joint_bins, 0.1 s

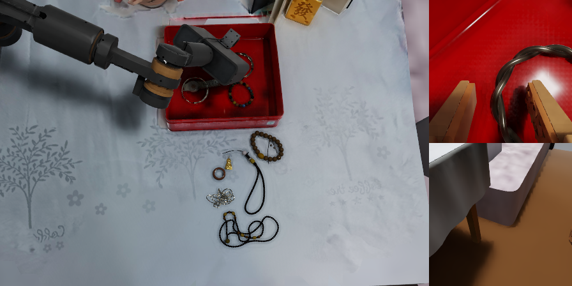R joints 111 -85 67 140 -27 -57 -158, 352 -427 95, 93 0 -38, 0 -100 2, 72. L joints -33 90 11 -45 -55 67 -80, 736 251 25, 55 23 -80, 38 -92 0, 25. Camera 501 -93 762, 15 22 -96, 90 -44 3

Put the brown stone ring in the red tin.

128 128 128 128 128 128 128 255 125 128 126 125 127 132 129 89
